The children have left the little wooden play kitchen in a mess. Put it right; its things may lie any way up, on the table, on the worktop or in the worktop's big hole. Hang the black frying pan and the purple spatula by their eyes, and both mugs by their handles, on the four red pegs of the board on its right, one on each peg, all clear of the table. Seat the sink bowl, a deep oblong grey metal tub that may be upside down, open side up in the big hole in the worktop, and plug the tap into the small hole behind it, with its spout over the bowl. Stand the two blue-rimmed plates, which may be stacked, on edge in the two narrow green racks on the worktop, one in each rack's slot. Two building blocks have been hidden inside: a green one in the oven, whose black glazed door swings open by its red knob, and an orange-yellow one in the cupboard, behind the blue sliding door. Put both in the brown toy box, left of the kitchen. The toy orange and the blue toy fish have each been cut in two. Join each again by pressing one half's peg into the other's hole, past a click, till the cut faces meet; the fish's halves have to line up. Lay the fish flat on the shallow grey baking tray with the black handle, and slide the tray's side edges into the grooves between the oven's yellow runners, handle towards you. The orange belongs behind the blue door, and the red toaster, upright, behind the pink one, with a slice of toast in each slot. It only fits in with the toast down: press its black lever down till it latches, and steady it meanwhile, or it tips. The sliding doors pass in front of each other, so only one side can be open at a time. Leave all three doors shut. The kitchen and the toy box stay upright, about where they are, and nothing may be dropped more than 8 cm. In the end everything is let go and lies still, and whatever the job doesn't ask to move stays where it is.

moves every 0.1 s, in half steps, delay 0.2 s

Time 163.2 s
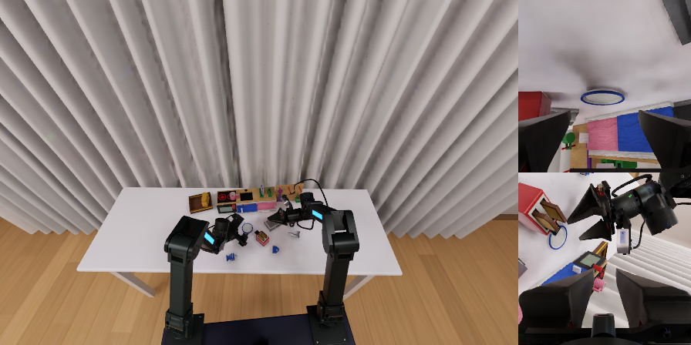C547 R511716379407538505462410476023 L480748383549564558424500565071

hold
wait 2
L509512511
L518522522
L524528526
L522528528
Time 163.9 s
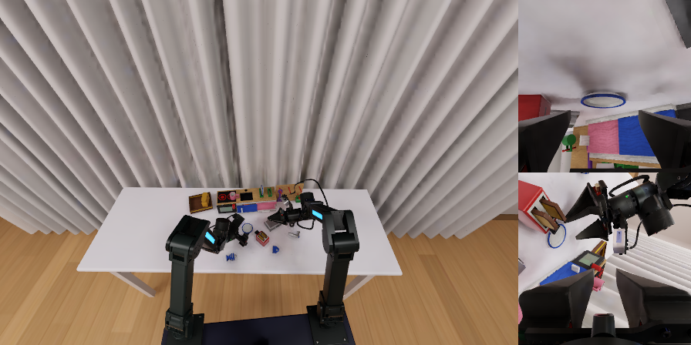C547 R511716379407537505463410476023 L481750384550565557425500566071

L514520521
L507510513
L502504506500498500492
L498502502500498500492
L498502500500498500475
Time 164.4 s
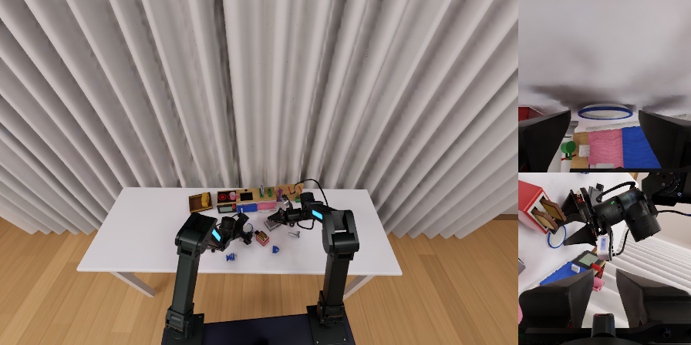C547 R511716379407537505463410476023 L485755389551564557425500566070

L498502500500498500479
L498502500500498500487
L498502500498498500488
L498486500498498502488
L498468500
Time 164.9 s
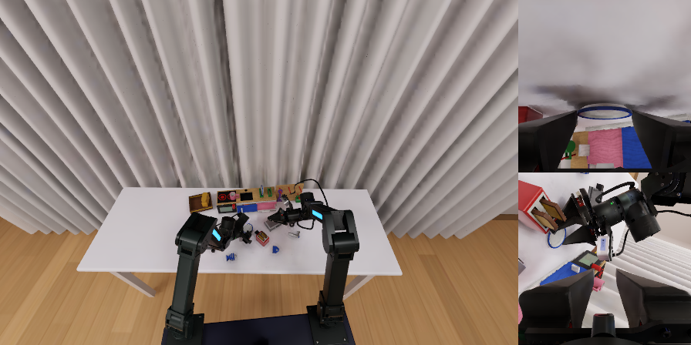C547 R511716379407537505463410476023 L485755389551564558425500566057

L500454500
L500452500
L500472498
L500490498
hold
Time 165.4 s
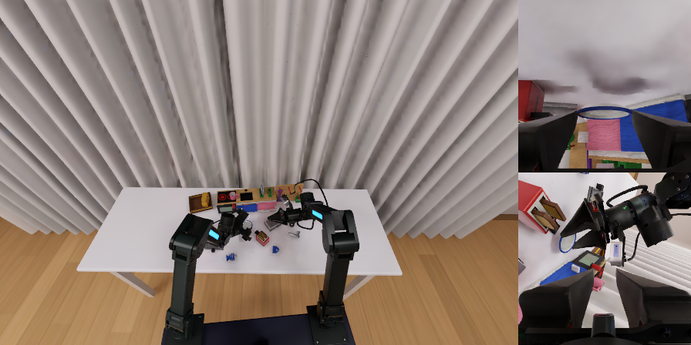C547 R511716379407537505463410476023 L485747389550565558424499565057

hold
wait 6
R472508502 L504486496506508494490
R444518504 L507474491513514489490
R427524506 L513466489517518485490
R457516509 L513456491521522484490
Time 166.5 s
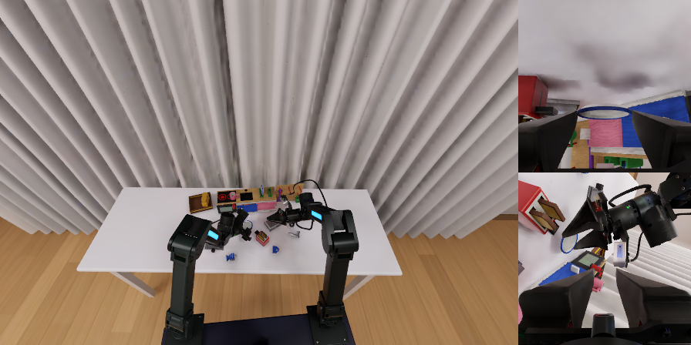C547 R508717379407536505464410475023 L485746388552564557426500567057

R487506509 L515448487524526480490
R501502508 L515444485526528478490
R502504504 L517444483526528478490
R502504504 L511464489517518487490
L511466489515516489490
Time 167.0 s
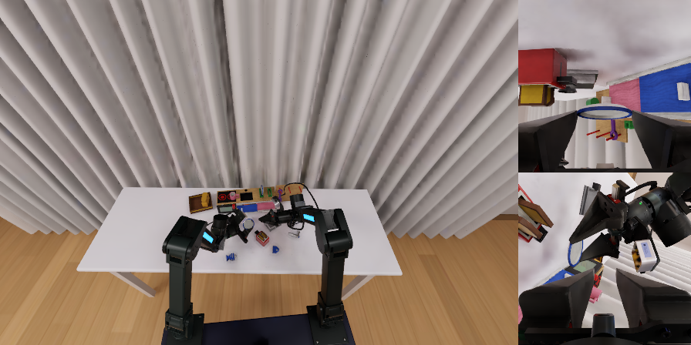C547 R501719379407536504464410475023 L488736384570546555438500578057

L509468489515516489490
L509466489517518487490
L505478492513512491490
L505484492509510493490
L503486492506510494490
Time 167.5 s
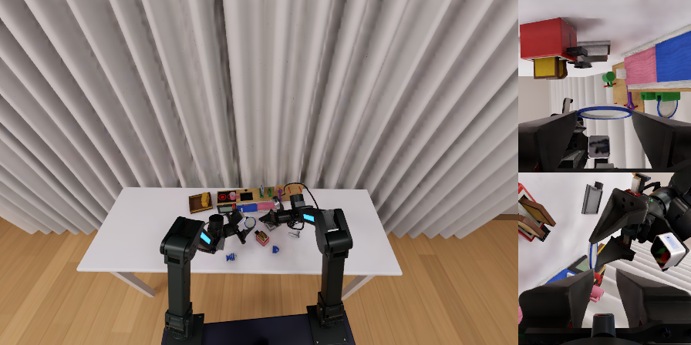C547 R501720380407537505463410476023 L490728382580532551448496585057

L503484492509510493490
L503484492509510493490
L505484492509510493490
L505486492506510494490
L502492494504506496490
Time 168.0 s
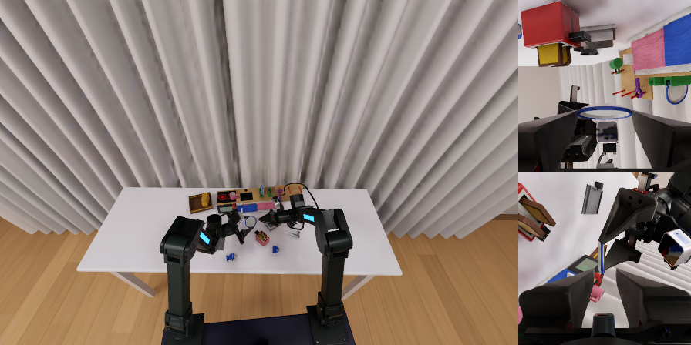C547 R501720380407537505463410476023 L491724381585525547453493588057

L500496496
hold
hold
hold
R488502501500500498500
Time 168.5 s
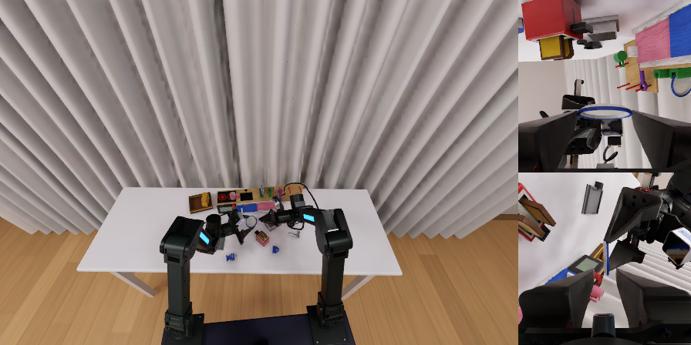C547 R501720380407537505463410476023 L492723380587522545456492589057

R480506502500500496500
R480506502
R484508501
R486508501
R482508499
R484508499
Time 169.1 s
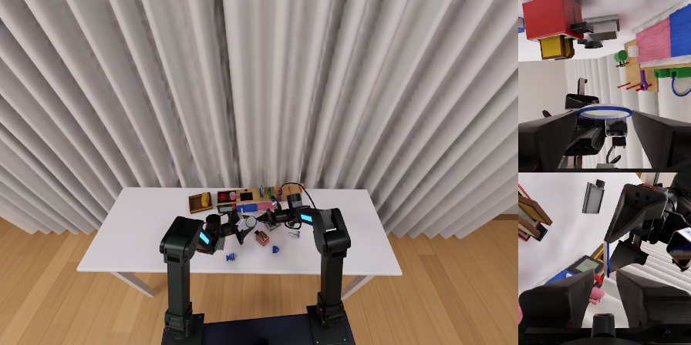C547 R498721381408539506461411475023 L492723380587522545456492589057

R486508499
R488506499
R490504497500498498490
R494504498500498498490
R498504498500500500494
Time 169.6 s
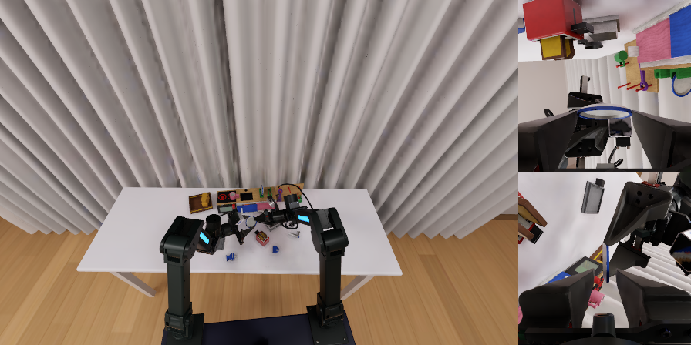C547 R495722381408539506461411475021 L492723380587522545456492589057

R498504496
R498504496
hold
R498502498500498500486
R498502498500498500486
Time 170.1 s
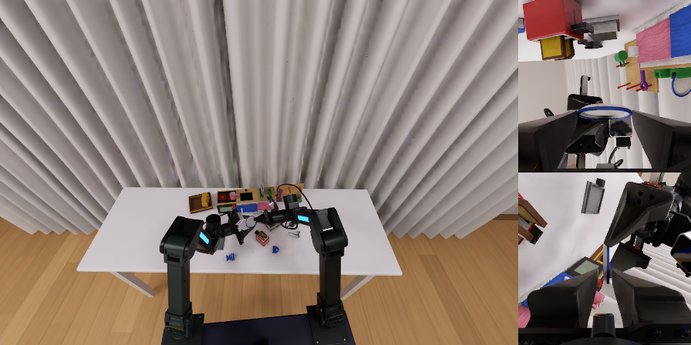C547 R495722381408539506461411475014 L492723380587522545456492589057

R500502498498500498494
R502502498498500498494
R502502500500500498494
hold
hold
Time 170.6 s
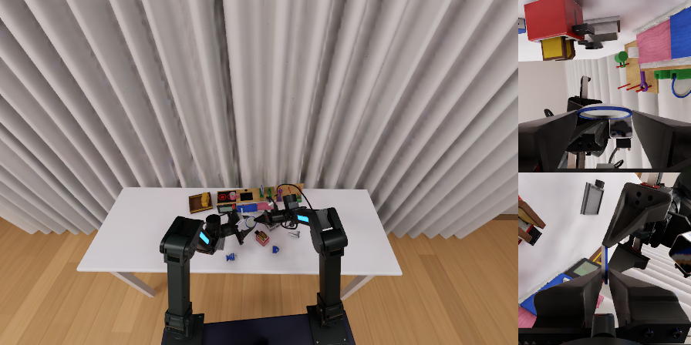C547 R494722381408539505461411475006 L492723380587522545456493589057

hold
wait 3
L500500502502500500514
L500500502502500500512
L500500502500500500509
R498494500
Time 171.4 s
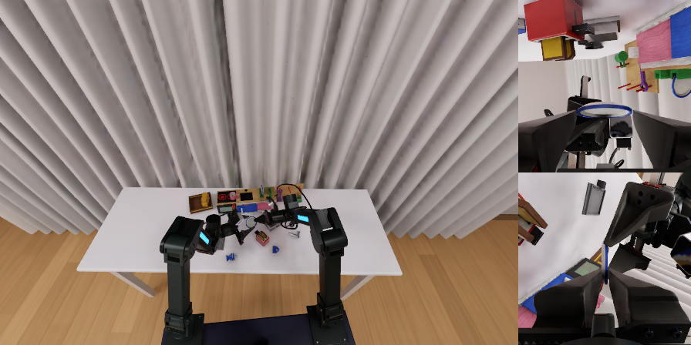C547 R495722381409540505460412475006 L492723380587522545456492589063

R498494500 L487502491
R498494500 L471496484
R498496500 L464492479
L466492479
R502496504510510495494 L464496479496492502500
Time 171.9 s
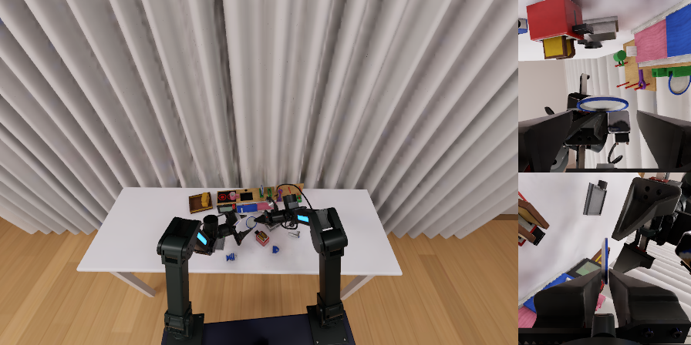C547 R495722381409540505460412475006 L488722379587522545456492589067

R503494510523518488494 L461498481490480503500
R504490520531524482494 L457498483488472503500
R504490526533526483494 L453498486486470503500
R508492529531528482494 L449500486486470503500
R508492531534528481494 L449500486486470503500
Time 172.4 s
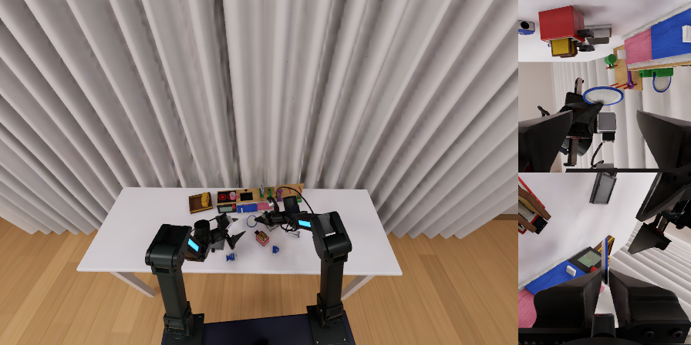C547 R495721382412544520452419467006 L479720374581525554446495584067

R509490533534528481494 L447502484486470505500
R511490533534528481494 L445502482486470505500
R513490535533528483494 L443504481486468503500
R515488535535528483494 L441504479486468503500
R515486537536528481494 L439502479486470503500
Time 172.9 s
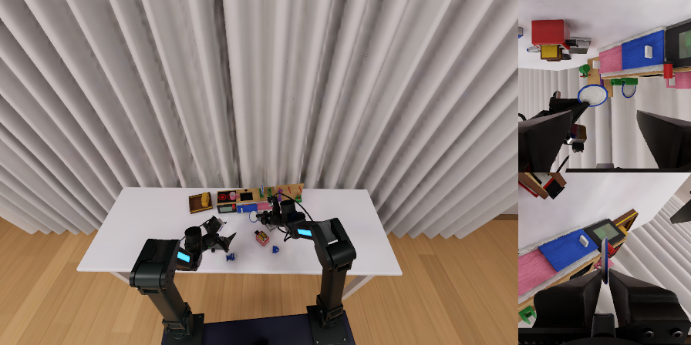C547 R497720386424548544436434461006 L469719370567533566430499572067

R515486537536528481494 L439504479486470503500
R517486537536528481494 L439506479484470503500
R519488538536528481494 L438506477484470503500
R521490538534528481494 L436504477486470505500
R521488538533528483494 L438506475486470505500
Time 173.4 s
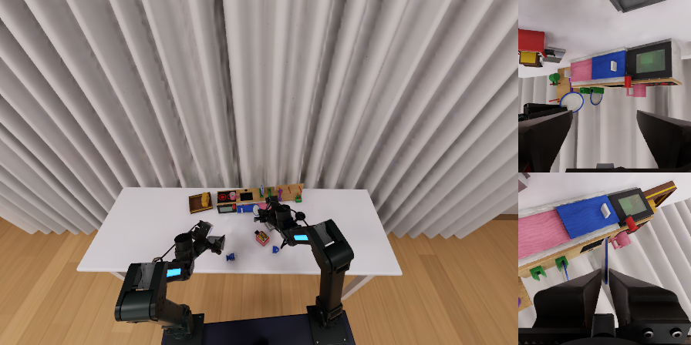C547 R499718393441543569420455460006 L455719365550541577415502553067

R521488538535528483494 L438506475486468503500
R521488538535528483494 L436506475486468503500
R521488536536528481494 L436504475486470503500
R521484536535528483494 L438504473486470503500
R519484536535528483494 L438504473486470503500
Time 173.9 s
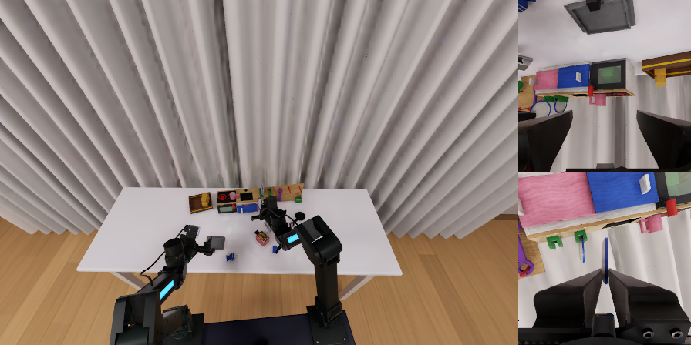C547 R503718402464528589407479469006 L439719360527550582404503530067

R521486534533528483494 L438502475486470503500
R528488548529524484494 L438498477488470503500
R533488559523520488494 L443498479488472503500
R527490544515514493494 L461498485492480503500
R525500536506510496494 L473498490494486502500
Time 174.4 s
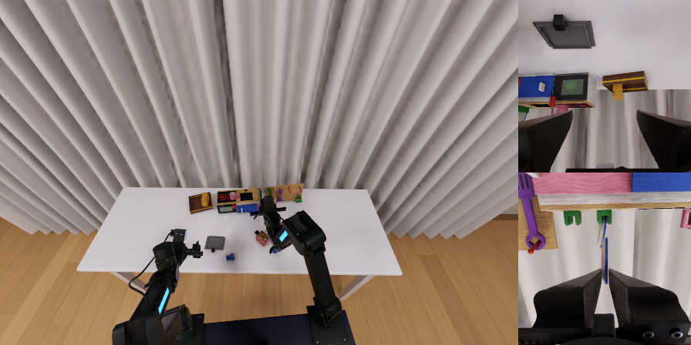C547 R507716412482508598402498482006 L425719354507559580400502507067

R519506534 L477496492496488502500
R517510533 L478494494498488502500
R516512527 L482494495498490502500
R510512521 L484494497500492502500
R509510517 L486494499500494500500
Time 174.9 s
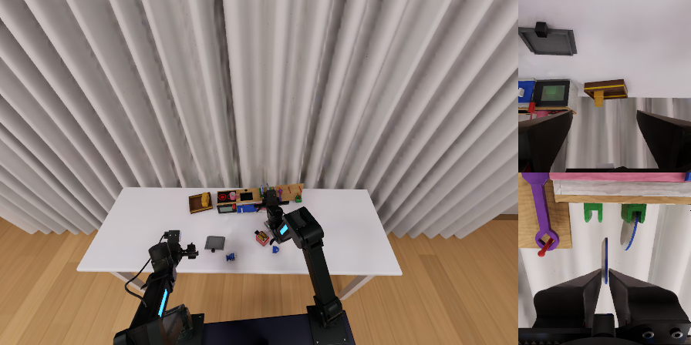C547 R512715421488503599401501488006 L419720352498563577400501497067

R507510515 L488494499500494500500
R507508513 L490494499500494500500
R509510513 L490496497500494502500
R509508515 L488494499500494502500
R507508509 L490494499
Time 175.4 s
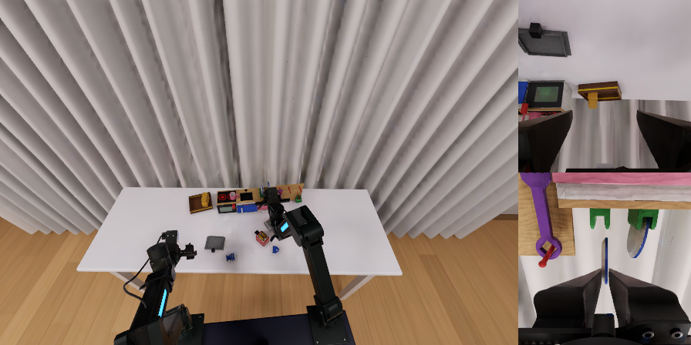C547 R514716425488503599401501487006 L417720351495564577400500494067

R504508502 L494494500
R502508500 L496494502
R502506500 L496494502
R502504500 L496494502
R502504500 L496494502
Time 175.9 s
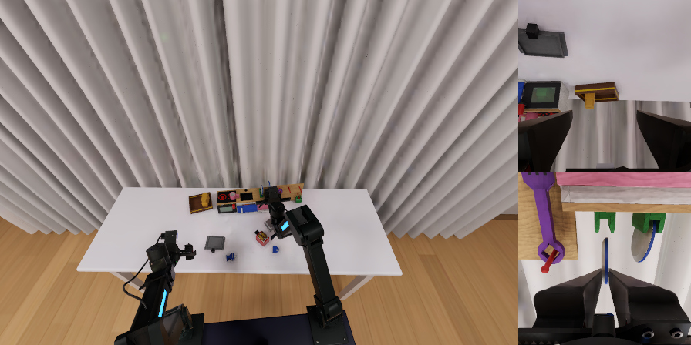C547 R514717426488504599401501488006 L416720350494565576400500492067

R502504500 L496496502
hold
hold
hold
hold
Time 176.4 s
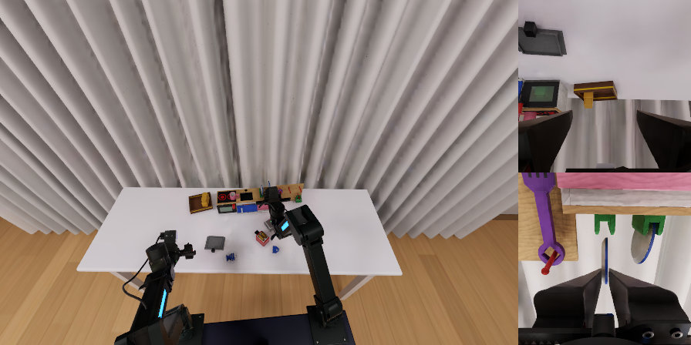C547 R514717426488504599401501488007 L416719350493564576400500492067

R500510500
R500520500
R500514500
R502508500
R502506500
R502512500
R502512500
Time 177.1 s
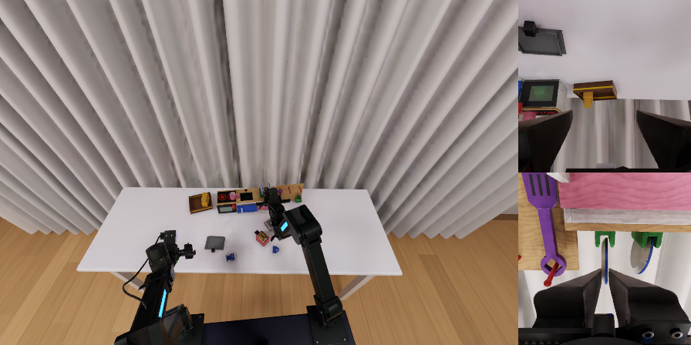C547 R514721426488505599401502488007 L416719351493564576400500492067

R502510500504498502494
R502510500
R500506500
hold
hold
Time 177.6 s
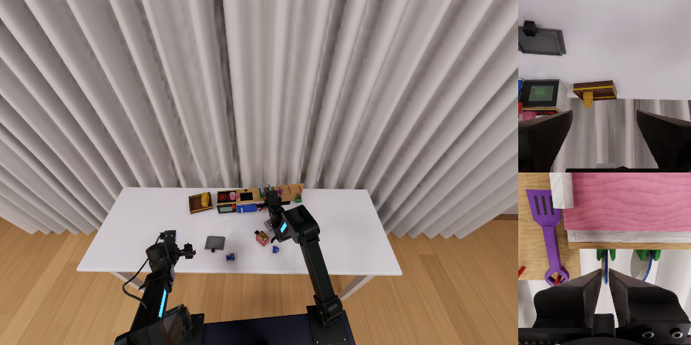C547 R515724426488504599401501488007 L416719351493564576400500491067

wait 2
R500502500500500500515
R500502500498500500515
R500500500498500500511
hold
R500496500
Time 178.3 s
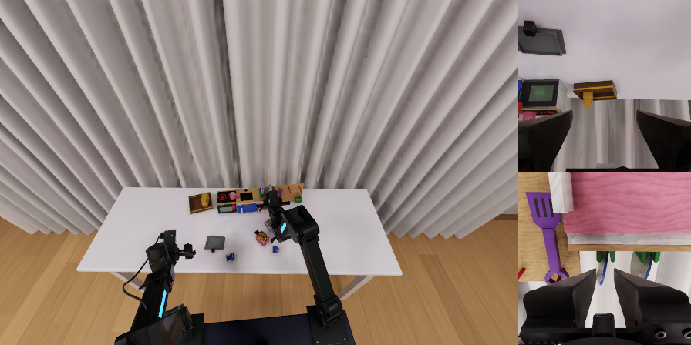C547 R515725426488504599401501488019 L416719351493564576400500491067

R500496500
hold
hold
hold
R503500484
R505500468
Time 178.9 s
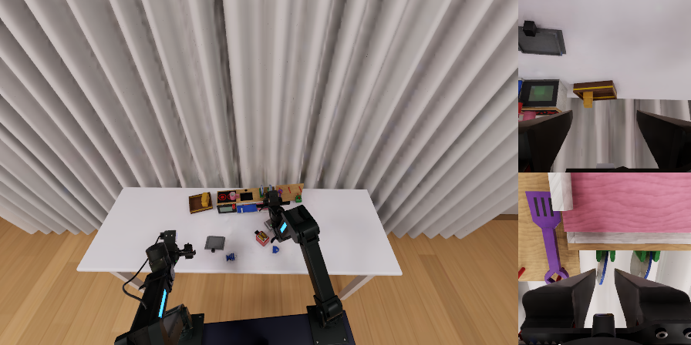C547 R515725426488504599401501488019 L416719351493564576400500491067

R503496460
R501492460
R491484467494490494527
R478478474487482485527
R457480481481472480516
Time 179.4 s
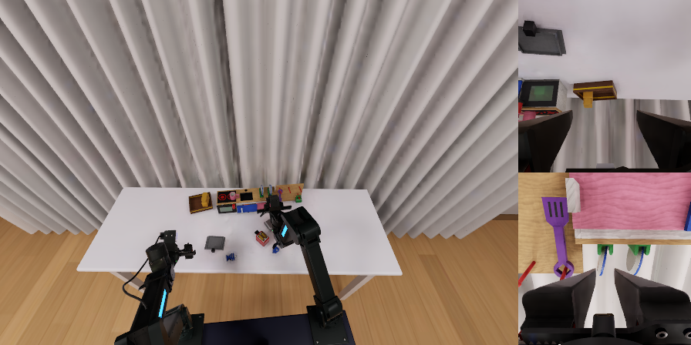C547 R516725419486506599401502486025 L416719351493564576400500491067

R449492484478470478500
R437500489474468480500
R430498494476468480500
R424500498476468480500
R422502500476468480500
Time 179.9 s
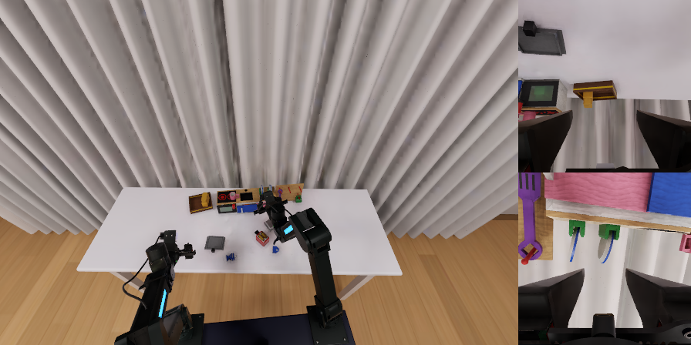C547 R506720416469523592407510466046 L416719351493564576400500491067

R418504501473468482500
R418506501473468484500
R450510498483478489500
R454518496483478491500
R450516504481478490500
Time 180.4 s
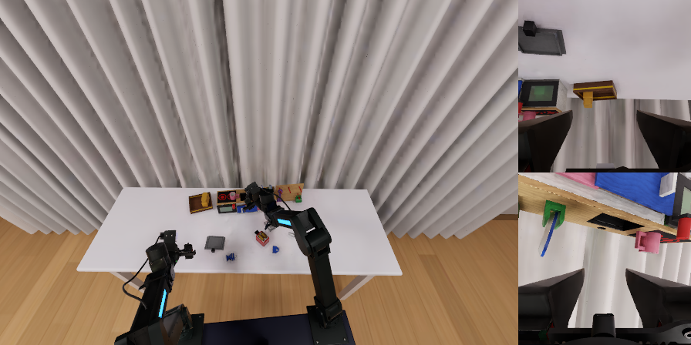C547 R488717417452542577419512443046 L416719351493564576400500491067

R452508504485480493500
R458512499485480493500
R464516499485480493500
R466514499486482495500
R470512498488484495500
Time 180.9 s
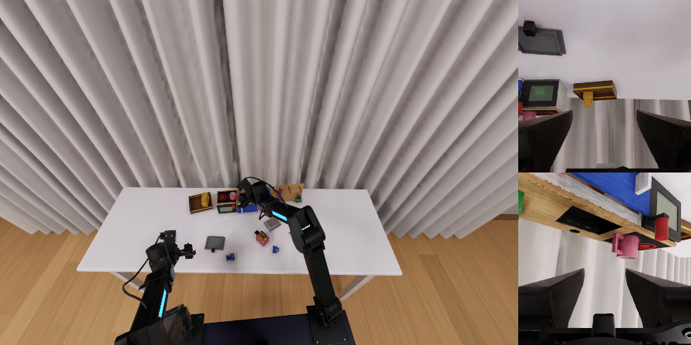C547 R479719419445553565428509431046 L416719351493564576400500491067

R480510496492490495500
R482510495492488497500
R482510499492486497500
R480512498490486497500
R484512499490486497500
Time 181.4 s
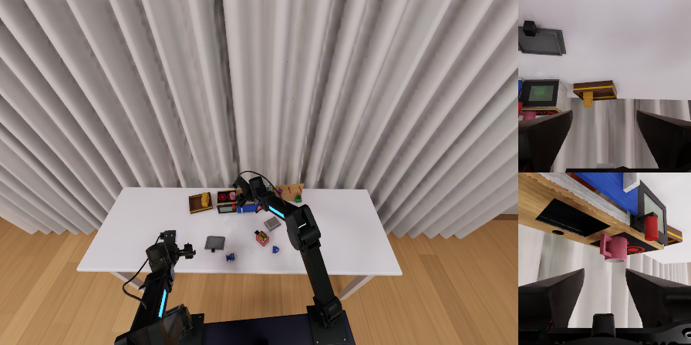C547 R473721419440560553436504423046 L416719351493564576400500491067

R484512497490486497500
R488510497492490497500
R494508498496494500500
R496506498
R496504500
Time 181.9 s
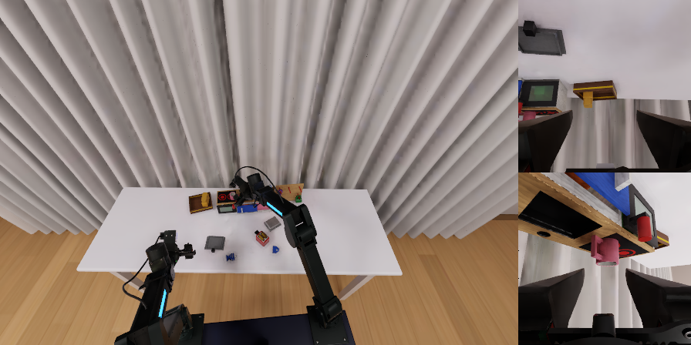C547 R470722419438564544442500418046 L416719351493564576400500491067

R498504500
R498504500
hold
hold
hold
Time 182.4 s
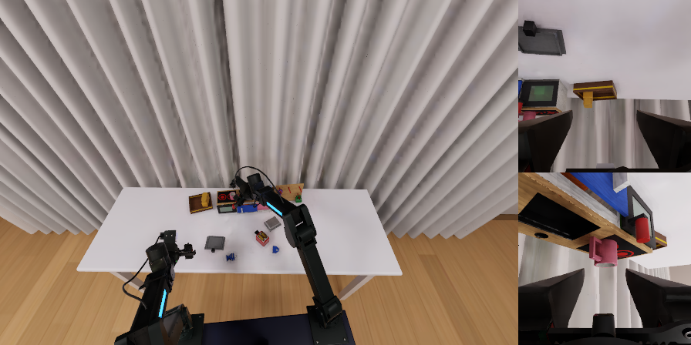C547 R470722419437564543443499418046 L416719351493564576400500491067

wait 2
R487512509
R477524516
R470532518
R467530515
R477520512
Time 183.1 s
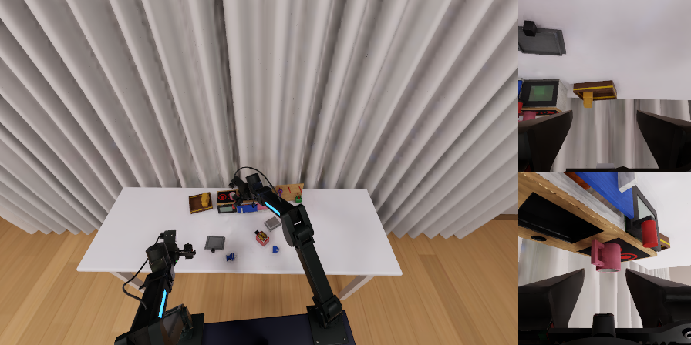C547 R468726421436564543444500417046 L416719351493564576400500491067

R487512507
R496504504498502498492
R500500502500502498492
R500500498500502498475
R500500498500502498479
